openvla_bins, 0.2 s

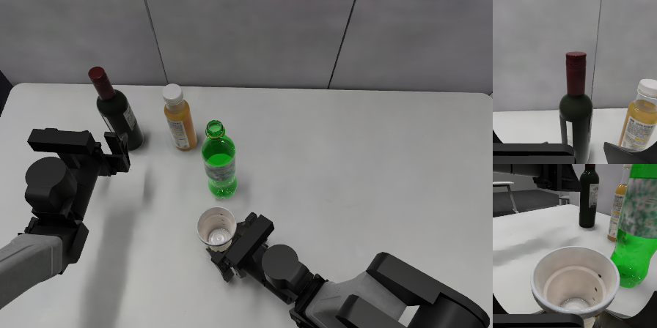R -49 154 801, -74 -44 50, 64 -68 35, 63. L -276 -52 779, 8 -83 56, 100 7 -4, 74. Camera 796, -1 -47 -89

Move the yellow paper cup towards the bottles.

132 130 126 127 129 127 255 129 111 139 127 128 128 255
